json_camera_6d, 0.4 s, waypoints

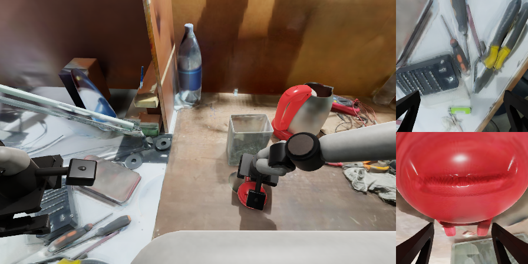R 177 140 619, 6 47 88, -96 -21 18, 62. L -289 145 381, -6 70 71, 25 70 -67, 89. Base. Camera 557, 0 -70 -72
{"right": {"position": [0.177, 0.140, 0.619], "rotation": [-0.269, 0.860, -0.435, -0.961, -0.211, 0.178], "gripper": 0.062}, "left": {"position": [-0.289, 0.145, 0.381], "rotation": [0.966, -0.143, 0.217, 0.254, 0.695, -0.672], "gripper": 0.089}, "base": [0.000, 0.000, 0.000]}

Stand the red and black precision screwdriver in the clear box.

{"right": {"position": [0.195, 0.143, 0.616], "rotation": [-0.505, 0.754, -0.420, -0.858, -0.382, 0.344], "gripper": 0.052}, "left": {"position": [-0.289, 0.145, 0.381], "rotation": [0.965, -0.144, 0.218, 0.256, 0.695, -0.672], "gripper": 0.090}, "base": [0.000, 0.000, -0.001]}
